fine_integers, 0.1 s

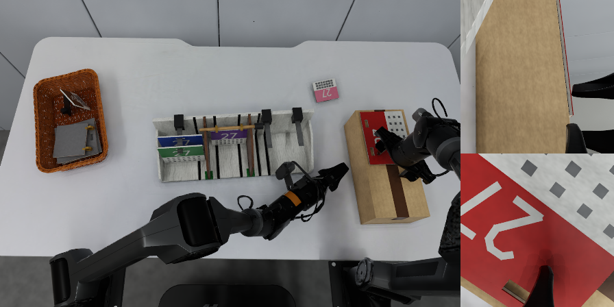R 276 -408 117, 12 -14 -98, -78 -62 -1, 65. L 249 -264 120, 59 -81 -7, -3 -12 99, 45. Camera -5 3 877, 37 -1 -93, 0 -100 1
27628,-40826,11687,27530,-13359,2558,6496,24896,-26409,11962,16156,4423,5529,4518

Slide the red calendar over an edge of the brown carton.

27993,-41054,11587,27542,-13201,2281,6556,23142,-27447,11654,15508,4264,4890,4552
